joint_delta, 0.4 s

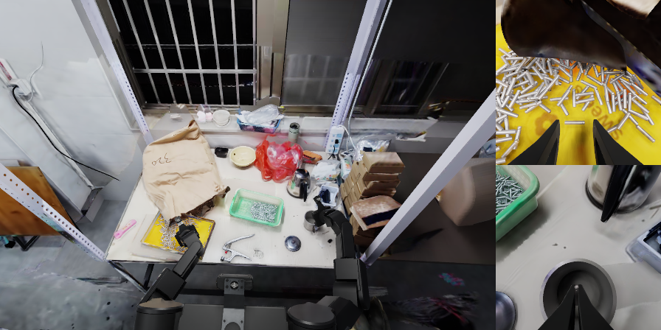R joints -33 34 10 -64 -39 37 56, 570 -336 109, 57 35 -74, 52 -85 0, 3. L joints 21 -21 -32 85 23 67 -51, 485 325 33, 55 45 -70, 64 -77 1, 30. Camera -109 -54 1225, 67 4 -74, 5 -100 -2

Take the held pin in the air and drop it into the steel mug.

R493497504506501503498497 L500503499497499502499502
